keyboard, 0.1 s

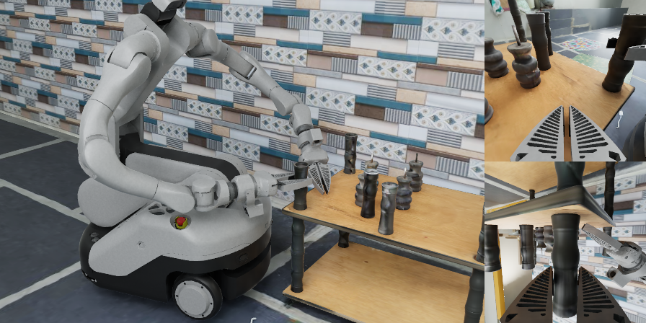R 195 658 1643, 92 -1 40, -40 -1 92, 47. L 280 742 1749, 19 55 -81, -97 1 -22, 9. Base. Camera 1118, 0 34 94, 100 0 0

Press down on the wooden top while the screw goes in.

R> a1 f3 w1 z35
